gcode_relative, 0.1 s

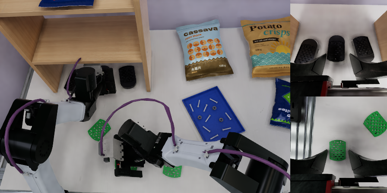R 167 127 19, -9 69 -71, 99 12 0, 76. L 481 245 33, 87 0 -49, 1 -100 1, 83. Camera -14 -12 852, 46 9 -88, 4 -100 -8

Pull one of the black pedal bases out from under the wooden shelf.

T1 G91 G1 X0.0 Y0.9 Z1.0 A0.1 B0.0 C-0.3 S75.4
T2 G91 G1 X-0.4 Y-0.1 Z0.5 A0.0 B0.0 C0.0 S82.5
